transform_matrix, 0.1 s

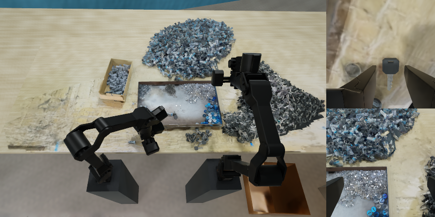R 351 -279 284, 78 -2 -63, -1 -100 2, 86. L 157 88 26, -1 2 -100, -92 -39 0, 28. Camera -173 24 906, 50 -2 -87, -1 -100 2
right matrix: 0.630 -0.008 0.777 0.351 0.010 -1.000 -0.018 -0.279 0.777 0.019 -0.629 0.284; gripper: 0.086
left matrix: 0.390 -0.921 -0.008 0.157 -0.921 -0.390 0.021 0.088 -0.023 -0.001 -1.000 0.026; gripper: 0.028

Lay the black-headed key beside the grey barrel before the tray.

right matrix: 0.630 -0.007 0.777 0.351 0.010 -1.000 -0.018 -0.278 0.777 0.019 -0.630 0.284
left matrix: 0.390 -0.921 -0.013 0.156 -0.920 -0.390 0.027 0.089 -0.030 0.002 -1.000 0.041
